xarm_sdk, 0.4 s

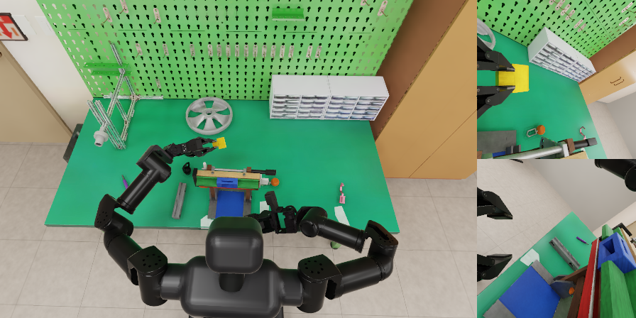R 312 -29 188, 13 88 -46, 72 -40 -56, 53. L 619 121 338, 50 -75 -43, -82 -25 -52, 22. Camera -151 -29 1428, 54 2 -84, 4 -100 0
right.set_servo_cartesian([312.0, -29.1, 188.0, -129.5, -43.3, 21.1])
right.set_gripper_position(415)
left.set_servo_cartesian([618.9, 121.3, 338.1, -129.7, -47.6, -114.5])
left.set_gripper_position(171)

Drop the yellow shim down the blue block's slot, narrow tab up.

right.set_servo_cartesian([311.5, -29.2, 187.5, -129.5, -43.3, 21.1])
right.set_gripper_position(421)
left.set_servo_cartesian([584.1, 84.3, 361.8, -130.4, -35.9, -126.6])
left.set_gripper_position(74)
